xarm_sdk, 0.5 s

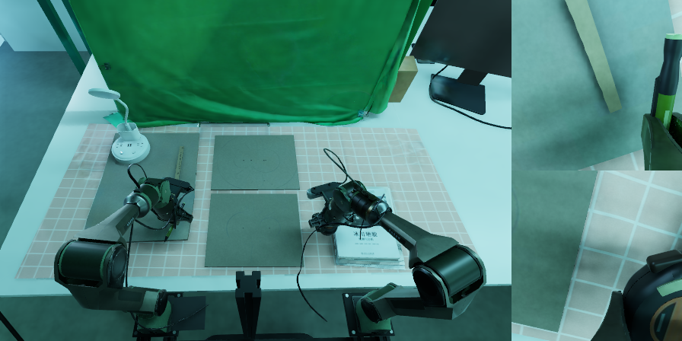R 225 -196 85, 9 1 -100, 30 -95 2, 59. L 246 276 62, 8 -1 -100, -31 -95 -2, 9. Camera -135 33 908, 56 -1 -83, 1 -100 1
right.set_servo_cartesian([225.1, -196.1, 85.2, 178.9, -4.8, 17.6])
right.set_gripper_position(506)
left.set_servo_cartesian([245.9, 275.5, 61.6, -179.0, -4.6, -18.1])
left.set_gripper_position(79)

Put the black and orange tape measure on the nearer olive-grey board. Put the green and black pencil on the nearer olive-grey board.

right.set_servo_cartesian([232.4, -129.9, 83.4, 181.0, -5.2, 17.3])
right.set_gripper_position(160)
left.set_servo_cartesian([242.1, 204.4, 67.3, -180.8, -5.3, -14.7])
left.set_gripper_position(0)
